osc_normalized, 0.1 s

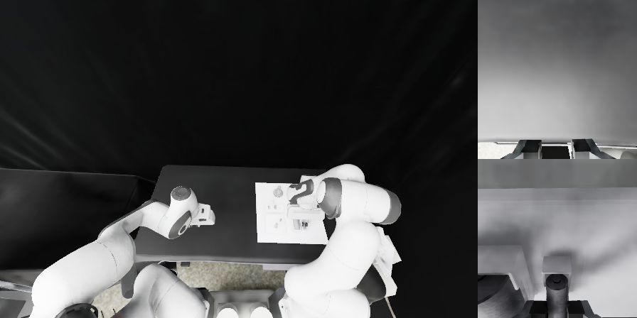R 352 -349 37, -62 2 -79, -4 -100 1, 13. L 290 230 201, 0 0 -100, 0 -100 0, 21. Camera -77 38 1089, 66 -2 -75, -2 -100 1

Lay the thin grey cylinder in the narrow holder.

[0.014, 0.000, -0.006, 0.000, -0.069, 0.000, 1.00, 0.000, 0.000, 0.000, 0.000, 0.000, 0.000, 0.44]
